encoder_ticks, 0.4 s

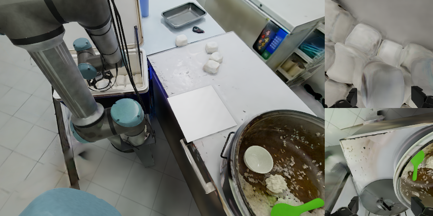R joints 46 -126 109 -96 -71 -41, 378 -370 684, 48 -2 -88, 1 100 -2, 88. L joints 183 -73 139 -156 -90 -12, -150 680 203, 0 -1 -100, -97 -25 0, 87. Camera 62 2 1009, 12 47 -88, 97 -24 0
2570,617,3291,960,1236,1586,88,4129,1220,3629,276,1024,1916,87

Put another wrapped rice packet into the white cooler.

2570,617,3291,960,1236,1586,88,4071,1123,3621,379,1024,1858,88
